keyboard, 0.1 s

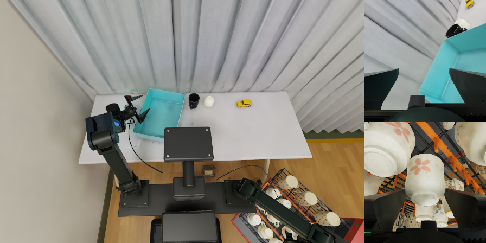R 611 1104 -113, 5 89 46, -100 1 8, 63. L -210 788 533, 71 16 69, 34 78 -53, 84. Camera 993, 0 88 47, 100 0 0

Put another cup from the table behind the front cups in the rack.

R> f3 x41
